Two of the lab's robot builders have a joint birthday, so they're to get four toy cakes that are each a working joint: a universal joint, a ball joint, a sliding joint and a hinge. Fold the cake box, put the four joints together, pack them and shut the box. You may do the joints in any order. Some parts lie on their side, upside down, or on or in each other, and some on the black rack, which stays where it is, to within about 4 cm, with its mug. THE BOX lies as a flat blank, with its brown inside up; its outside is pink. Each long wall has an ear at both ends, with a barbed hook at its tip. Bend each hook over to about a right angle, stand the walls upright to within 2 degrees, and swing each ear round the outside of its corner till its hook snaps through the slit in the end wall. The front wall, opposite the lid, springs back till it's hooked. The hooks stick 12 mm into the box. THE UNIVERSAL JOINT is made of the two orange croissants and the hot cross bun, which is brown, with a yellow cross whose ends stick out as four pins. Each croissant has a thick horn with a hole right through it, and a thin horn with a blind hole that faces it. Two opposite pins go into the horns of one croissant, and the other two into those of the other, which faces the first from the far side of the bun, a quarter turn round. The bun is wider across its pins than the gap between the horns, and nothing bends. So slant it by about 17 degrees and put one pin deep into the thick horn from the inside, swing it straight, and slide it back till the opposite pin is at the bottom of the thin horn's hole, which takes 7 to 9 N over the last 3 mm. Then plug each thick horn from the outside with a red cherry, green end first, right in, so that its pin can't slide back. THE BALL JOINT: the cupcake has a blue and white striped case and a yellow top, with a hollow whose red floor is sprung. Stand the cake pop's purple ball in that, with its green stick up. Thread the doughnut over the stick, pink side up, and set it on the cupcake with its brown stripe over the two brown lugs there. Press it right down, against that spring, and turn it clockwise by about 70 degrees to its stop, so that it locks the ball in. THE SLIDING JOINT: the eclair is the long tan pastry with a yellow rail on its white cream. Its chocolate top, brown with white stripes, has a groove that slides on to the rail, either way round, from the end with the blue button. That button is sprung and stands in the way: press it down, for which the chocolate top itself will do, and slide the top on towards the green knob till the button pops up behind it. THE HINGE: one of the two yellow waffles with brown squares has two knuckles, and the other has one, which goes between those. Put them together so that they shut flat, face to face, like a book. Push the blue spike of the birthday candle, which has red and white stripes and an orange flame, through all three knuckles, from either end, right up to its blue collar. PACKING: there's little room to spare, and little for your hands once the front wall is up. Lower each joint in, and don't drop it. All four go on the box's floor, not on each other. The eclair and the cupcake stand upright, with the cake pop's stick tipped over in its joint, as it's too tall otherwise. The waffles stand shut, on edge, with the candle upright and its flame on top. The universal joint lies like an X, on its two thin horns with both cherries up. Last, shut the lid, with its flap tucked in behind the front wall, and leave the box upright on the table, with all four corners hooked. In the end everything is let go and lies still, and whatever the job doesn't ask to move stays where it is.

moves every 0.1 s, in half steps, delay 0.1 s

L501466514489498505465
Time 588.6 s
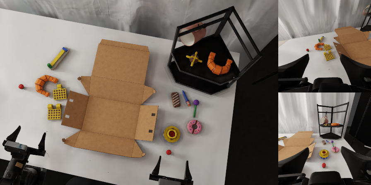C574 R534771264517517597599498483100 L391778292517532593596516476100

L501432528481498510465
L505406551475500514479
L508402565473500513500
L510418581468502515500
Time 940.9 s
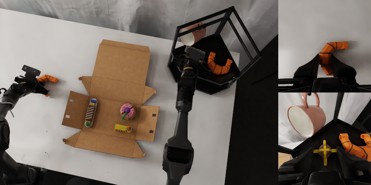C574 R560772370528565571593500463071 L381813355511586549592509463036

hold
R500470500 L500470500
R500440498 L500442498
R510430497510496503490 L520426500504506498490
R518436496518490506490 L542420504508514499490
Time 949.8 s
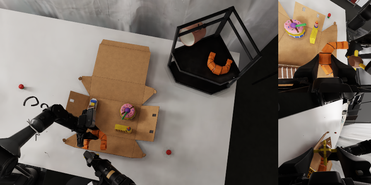C574 R450789267432551553455414526071 L455794289561575475498470405036

R497514514
R497512514496500500490
R495508510
R491504507
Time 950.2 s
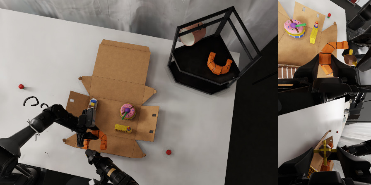C574 R451791269433553553454415527071 L455794289561575475498470405036

R492500503
R492500503
R492498503
R490498503
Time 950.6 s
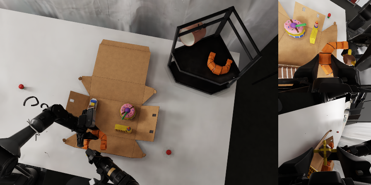C574 R451791269433553552454415527071 L455794289561575475498470405036

R490498503
R492498503
R490498503
R490498503
R492498503
R490498503
R490498503
R492498503
R492498503
R490498503
R490498503
R492498503
R492498503
R490498503
R490498503
R490498503
R490498503
R490498503
R490498503
R492498503
R494498501
hold
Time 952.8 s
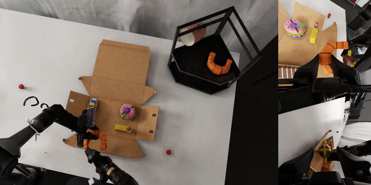C574 R450791270433553552455415528071 L455794289561575475498470405036

hold
hold
R499502508500502500490
R500504516502502498490
R502504520
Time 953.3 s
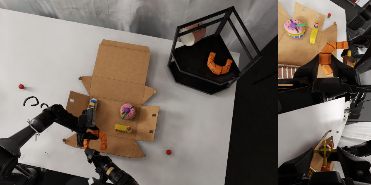C574 R450792270434553552454416528071 L455794289561575475498470405036

R503502514
R501500514504502498490
R500500516
R500500520504502498490
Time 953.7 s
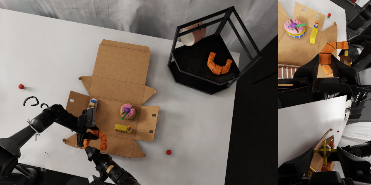C574 R450793272435554553453416528071 L455794289561575475498470405036

R502500522504504498490
R503500514
R501498510
R501498506
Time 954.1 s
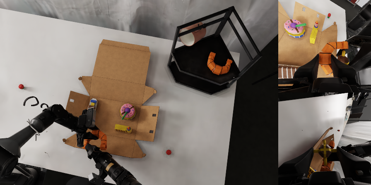C574 R450793274436554554453416527071 L455794289561575475498470405036

R501496506
R502496504
R502496504
R502496504
R502496504
R502496504
R502496504
R502496504
R502496504
R502496504
R508494505
R514492505
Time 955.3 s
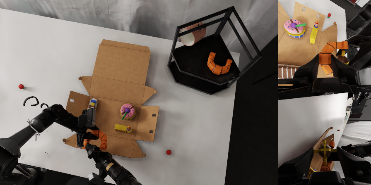C574 R451793275436554555452416527071 L455794289561575475498470405036

R518488504
R520488500
R517494496
R518498496
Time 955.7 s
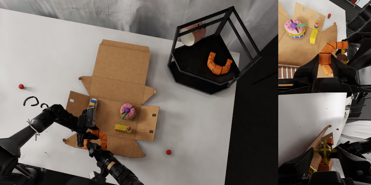C574 R452791276435553555453416526071 L456794289562574475498469405036

R520496498
R520496498
R514496497
R510496497
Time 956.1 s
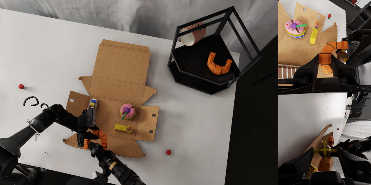C574 R454791276436553555453416527071 L456794289562574475499469405036

R506494499501504512490
R504492498500506522490
R504490498501510534490
R502490500502510540490
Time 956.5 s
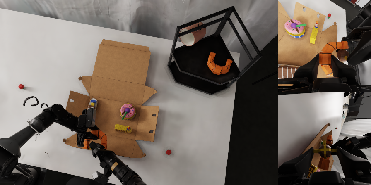C574 R455790276433547557462412528071 L456794289562575475498470405036

R502490500502510540490
R502490498502510538490
R502492498499506526490
R502496498499504514490
